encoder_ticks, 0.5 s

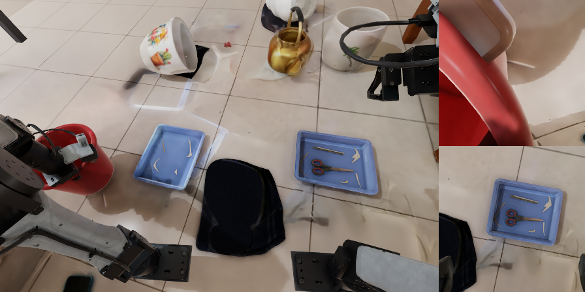R joints -13 77 97 -83 -5 -12, 275 -281 438, 46 -2 -89, 0 -100 2, 98. L joints 52 102 69 -51 0 97, 208 496 184, 6 7 -100, -70 -71 -10, 5. Camera -3 0 712, 51 11 -85, 6 -99 -9
1898,2924,3156,1099,1991,1908,98,2639,3211,2829,1470,2053,3149,5

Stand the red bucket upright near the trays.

1898,2924,3156,1099,1991,1908,98,2638,3201,2827,1483,2054,3148,0
